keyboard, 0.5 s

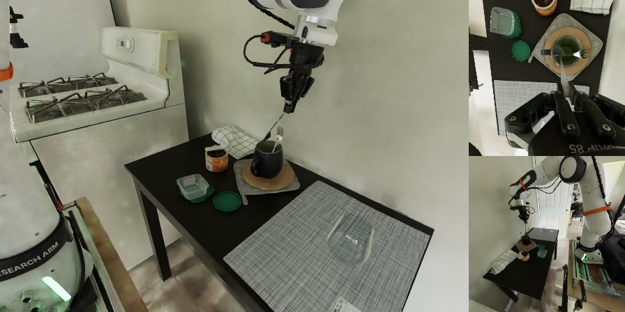R 156 217 620, -16 99 -2, 72 13 68, 15. Camera 497, 1 52 86, 100 -1 0

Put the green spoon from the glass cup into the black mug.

> x15
